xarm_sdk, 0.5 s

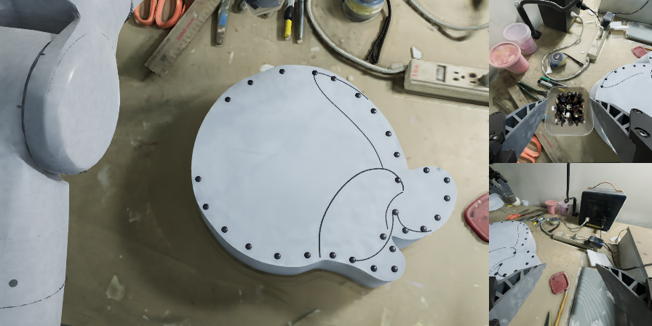R 354 -414 210, 77 27 -58, 35 -94 4, 82. L 608 55 203, 22 -45 -87, -90 -44 0, 67. Camera 118 4 852, 31 5 -95, 16 -99 0
right.set_servo_cartesian([354.5, -414.2, 210.1, 176.5, -54.3, 23.5])
right.set_gripper_position(845)
left.set_servo_cartesian([607.8, 54.7, 203.0, 179.8, -29.7, -63.8])
left.set_gripper_position(694)

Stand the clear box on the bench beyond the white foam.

left.set_servo_cartesian([612.8, 55.3, 83.3, 180.0, -29.8, -64.0])
left.set_gripper_position(625)
